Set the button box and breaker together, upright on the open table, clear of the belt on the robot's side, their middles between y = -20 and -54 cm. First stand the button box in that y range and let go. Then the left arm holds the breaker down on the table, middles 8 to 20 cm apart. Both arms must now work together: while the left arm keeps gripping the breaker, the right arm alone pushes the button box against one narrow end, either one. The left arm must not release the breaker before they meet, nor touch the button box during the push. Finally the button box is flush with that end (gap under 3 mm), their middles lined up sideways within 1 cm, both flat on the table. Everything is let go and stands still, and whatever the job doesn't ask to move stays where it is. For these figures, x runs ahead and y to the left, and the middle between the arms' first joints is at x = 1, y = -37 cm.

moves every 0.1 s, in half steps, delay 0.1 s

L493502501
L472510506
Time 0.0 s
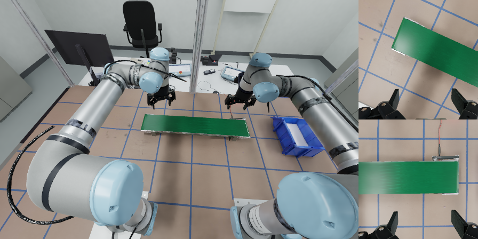C551 R582654395501600510600499494088 L476652395494600500593506536089

L437520511
L396532515498498499500
L352546517
L312560510497496497500
L275572500497494497500
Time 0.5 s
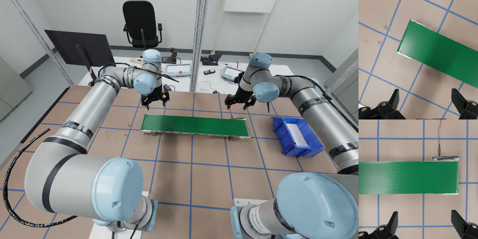C551 R582654395501600510600499494088 L462657397494600499593506536089

L245584483497494497500
L296568480
L282574461499496497500
L272582440500496496500
L317566446
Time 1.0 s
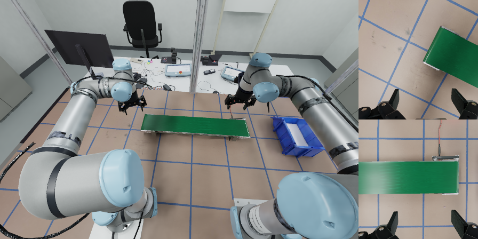C551 R582654395501600510600499494088 L428668395496600497592505539089

L299578421500496496500
L290588395502494496500
L331572410
L321582384501494498500
L322588361501494498500
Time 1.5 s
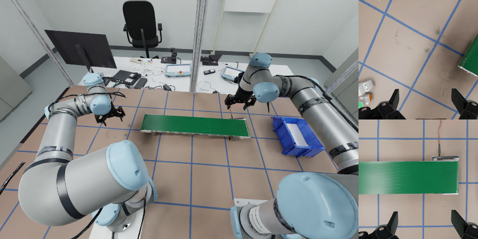C551 R582654395501600510600499494088 L399680382498600497591503541089

L318600333502494496500
L360580362
L370584349
L387584340503496499500
L396590329503494499500
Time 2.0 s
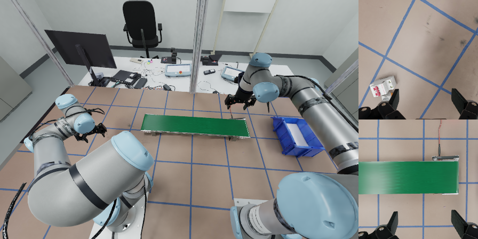C551 R582654395501600510600499494088 L375693360500600497590501543089

L409592323504494500500
L428588329504494500500
L445580345
L462568367
L475554394
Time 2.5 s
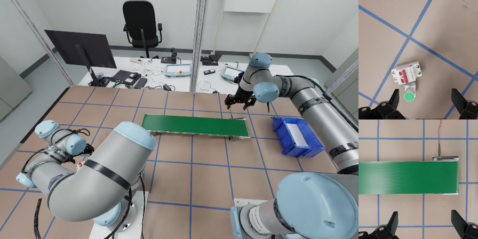C551 R582654395501600510600499494088 L363706335500600499589500546089

L487538423
L492524451
L496514472
L499508487
L500504494
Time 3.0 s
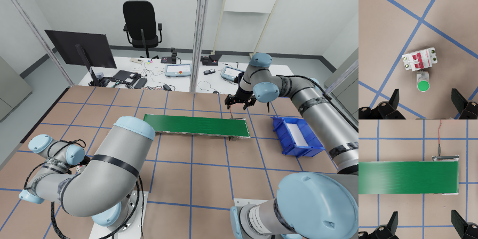C551 R582654395501600510600499494088 L361711326500600500589500546089

hold
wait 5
L500508500
L500516500
L500524500
L500522500
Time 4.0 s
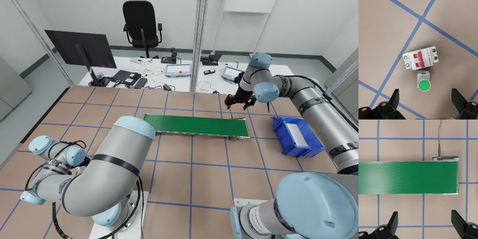C551 R582654395501600510600499494088 L362712326500600500589500546089

L500526500
L502526501
L502530501
L502526501
L502528501
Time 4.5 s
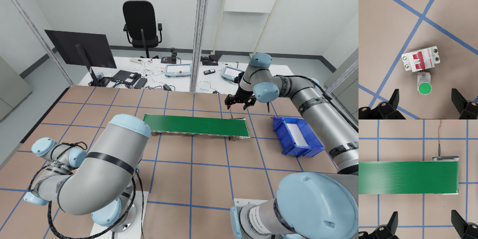C551 R582654395501600510600499494088 L362716326500600500589500546089

L502528501
L503530499
L503526499
L503526499
L502526501
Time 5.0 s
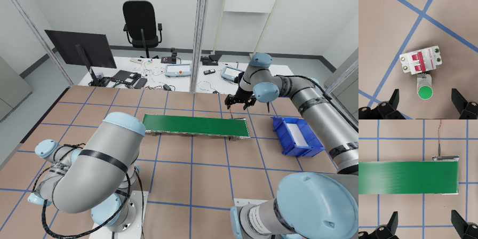C551 R582654395501600510600499494088 L362720326500600500589500546089

L502526501
L502526501
L502526501
L502524501
L502522501
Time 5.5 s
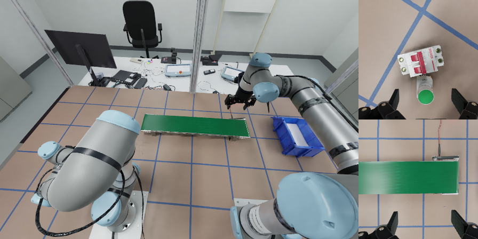C551 R582654395501600510600499494088 L362724326500600500589500546089

L502520501
L502518501
L500516500
L500514500
L500512500
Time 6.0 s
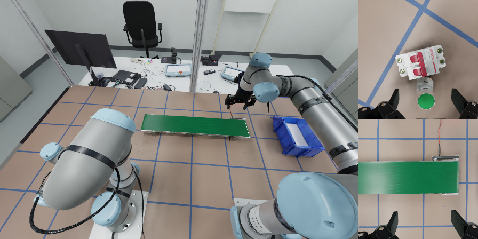C551 R582654395501600510600499494088 L362726326500600500589500546089

L500512500
L502512501
L502510501
L502510501
L502510501
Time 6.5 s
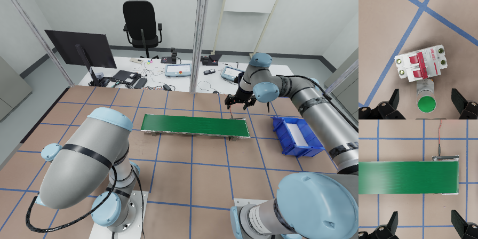C551 R582654395501600510600499494088 L362728326500600500589500546089

L500510500
L500510500
L500510500
L500510500
L502510501
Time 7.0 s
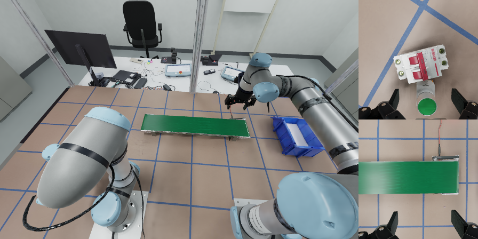C551 R582654395501600510600499494088 L362729326500600500589500546089

L502510501
L503508499
L502506501
L500504500
hold
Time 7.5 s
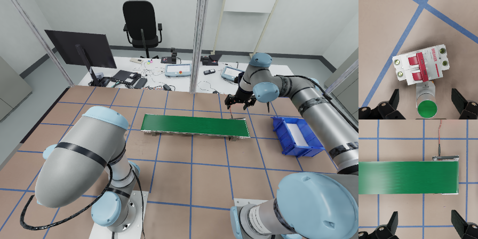C551 R582654395501600510600499494088 L362730326500600500589500546089

hold
hold
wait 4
L500498500500500500460
L500498500500500500460
L500498500500500500460
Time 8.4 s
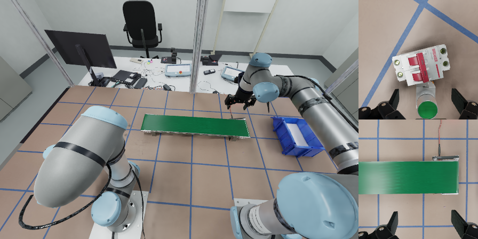C551 R582654395501600510600499494088 L362730326500600500589500546089

hold
L500500500500500500460
L500500500500500500460
L500500500500500500460
L500500500500500500460
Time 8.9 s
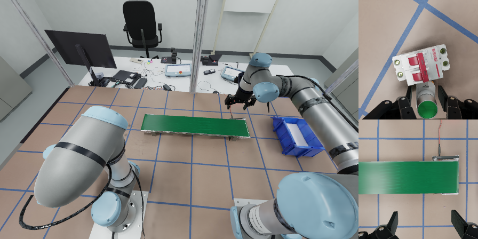C551 R582654395501600510600499494088 L362730326500600500589500546046

L500500500500500500460
L500500500500500500466
L500488500500500500470
L500476500500500500471
L500444500500500500471
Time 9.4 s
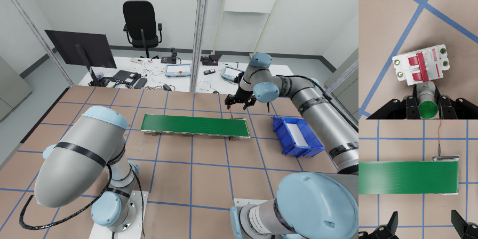C551 R582654395501600510600499494088 L362730326500600500589500546030

L500416500
L500392500
L501378498
L503380499
L503386499
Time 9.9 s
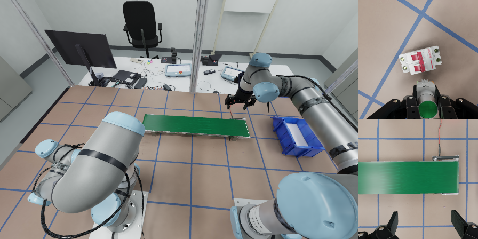C551 R582654395501600510600499494088 L362716326500600500589500546030

L503416499
L501444498
L501470498
L500486500
L500494500
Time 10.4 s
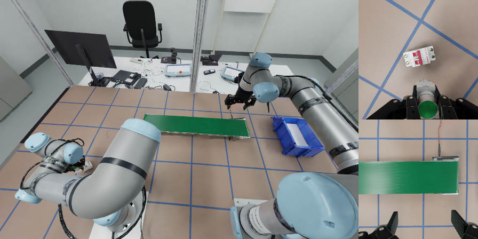C551 R582654395501600510600499494088 L362706326500600500589500546030

hold
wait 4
L501500503
L505502513500502500490
L514502530500504500490
L522502550500506500490
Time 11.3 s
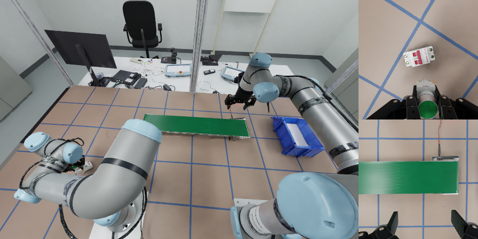C551 R582654395501600510600499494088 L363705327500600500589500546030

L537504574500508500490
L551504595500512500490
L570506613500514500490
L589508630500516500490
L612510642500518500490
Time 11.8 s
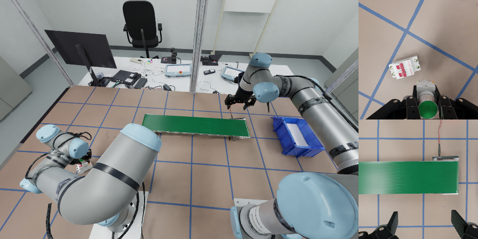C551 R582654395501600510600499494088 L370706340500600500591500541030

L636512652498520499490
L661514656498520499490
L689518654498522499490
L716520648500524500490
L673516609500518500490
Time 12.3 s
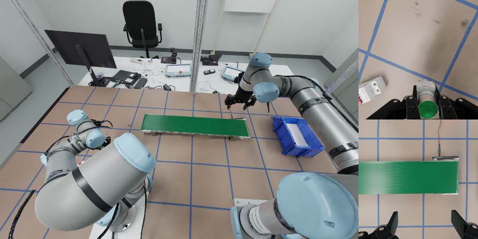C551 R582654395501600510600499494088 L392708363500600499595500531030

L693518598500518500490
L716520585500520500490
L752524577500522500490
L706520557500518500490
L728524541500518500490
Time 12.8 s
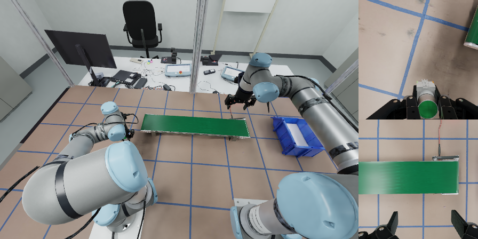C551 R582654395501600510600499494088 L424711377500600499598500521030

L746526522500518500490
L776530504500520500490
L723524495500516500490
L733526476500518500490
L740528455500518500490
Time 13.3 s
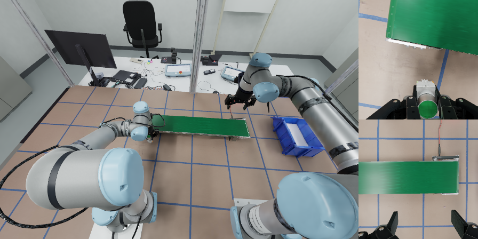C551 R582654395501600510600499494088 L459714379500600499599500511030

L755532433500520500490
L702526441500516500490
L701526423500516500490
L693526411502514501490
L695528397502514501490
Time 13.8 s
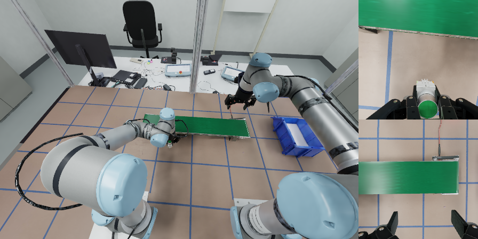C551 R582654395501600510600499494088 L492718371500600499600500502030

L690528386502514501490
L671528385500514500490
L646524394500512500490
L614520409500510500490
L580514432500508500490
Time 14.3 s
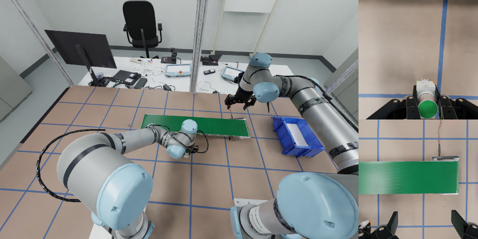C551 R582654395501600510600499494088 L518722355500600500600500495030

L551510456
L529506473
L514504486
L507502494
L503502497
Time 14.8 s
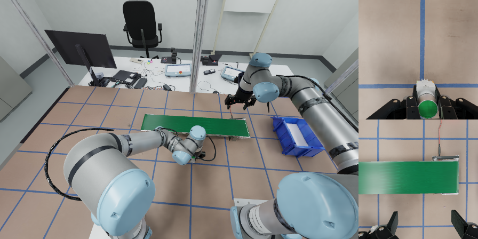C551 R582654395501600510600499494088 L524723349500600500600500493030

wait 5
L500506500
L500510500
L500514500
L498516499
L498518499
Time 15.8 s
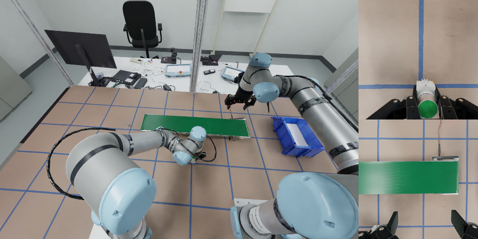C551 R582654395501600510600499494088 L525724349500600500600500493030

L498516499
L498514499
L498514499
L498512499
L498512499
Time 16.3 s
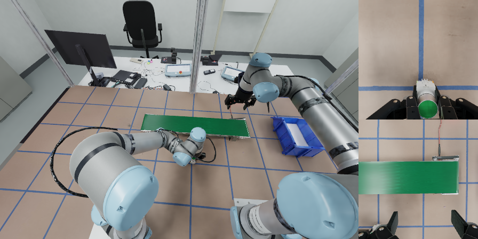C551 R582654395501600510600499494088 L525726349500600500600500493030

L498512499
L498510499
L498510499
L498510499
L498510499
